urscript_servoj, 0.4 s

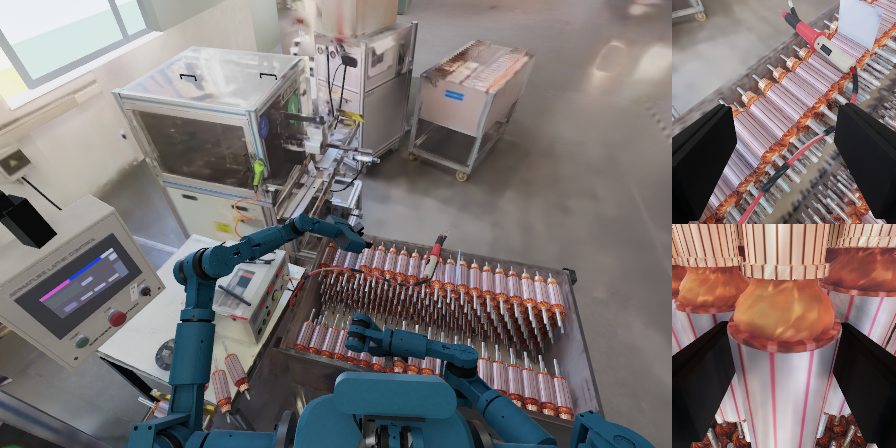R joints 150 -112 1 51 53 -110 85, 411 -116 -11, -1 -47 -88, 19 86 -47, 47. L joints -22 86 55 -57 -10 -29 -117, 711 13 282, 39 -63 -67, -85 -53 1, 54. Camera -116 59 1202, 70 5 -71, 5 -100 -2
servoj([2.6110, -1.9593, 0.0199, 0.8933, 0.9199, -1.9168, 1.4873]) # right
rq_move(87) # right
servoj([-0.3820, 1.5035, 0.9620, -1.0006, -0.1768, -0.5060, -2.0401]) # left
rq_move(65) # left

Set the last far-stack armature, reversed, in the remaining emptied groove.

servoj([2.6079, -1.9572, 0.0215, 0.8796, 0.9249, -1.9115, 1.4834]) # right
rq_move(244) # right
rq_move(69) # left
